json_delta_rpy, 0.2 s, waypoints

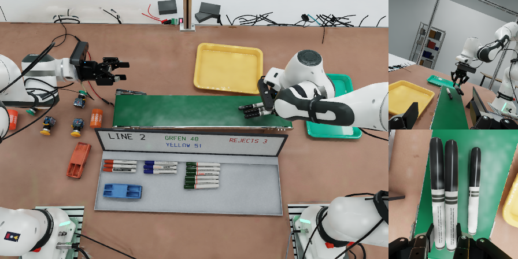R 453 -360 127, -1 0 -100, 98 20 -1, 34. L 547 229 260, 0 -100 0, -94 0 35, 76. Camera 7 3 1092, 34 -3 -94, -1 -100 3

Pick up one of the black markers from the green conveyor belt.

{"right": {"position": {"x": 3.1, "y": 3.1, "z": -34.5}, "rotation": {"roll": -0.2, "pitch": -0.7, "yaw": -0.6}, "grip": 0.00}, "left": {"position": {"x": -0.1, "y": 0.0, "z": 0.2}, "rotation": {"roll": 0.0, "pitch": 0.1, "yaw": -0.1}, "grip": 0.86}}
